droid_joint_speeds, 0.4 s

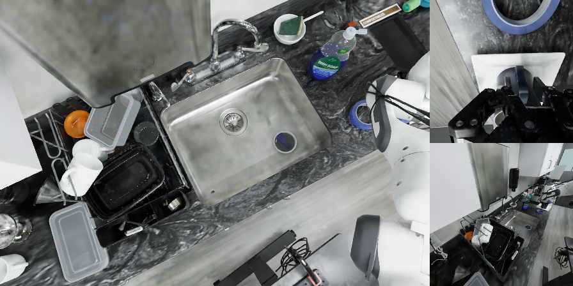R joints -39 68 -28 -58 11 135 49, 434 -719 87, -10 -35 -93, 96 -27 0, 39. Camera 491 14 975, 19 -12 -97, -56 -83 0

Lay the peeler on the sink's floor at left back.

[0.12, -0.24, -0.04, -0.27, -0.02, 0.01, 0.00, 0.54]
